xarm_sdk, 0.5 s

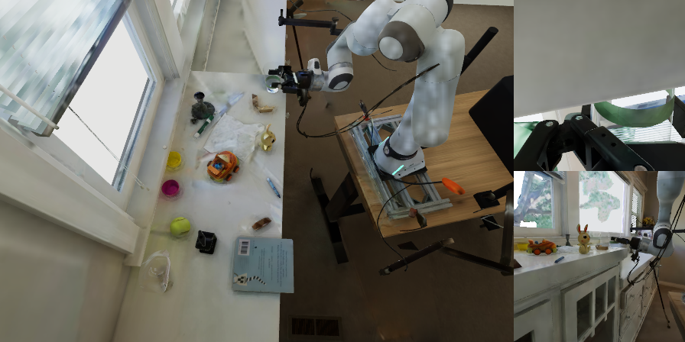R 466 -364 64, 98 -7 20, 6 100 4, 72. Camera 701 471 914, -9 -44 -89, -98 20 0
arm.set_servo_cartesian([465.8, -363.6, 64.0, 11.9, 78.3, 8.1])
arm.set_gripper_position(699)

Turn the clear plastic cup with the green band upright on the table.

arm.set_servo_cartesian([467.5, -371.0, 59.6, -1.3, 77.3, -6.4])
arm.set_gripper_position(711)
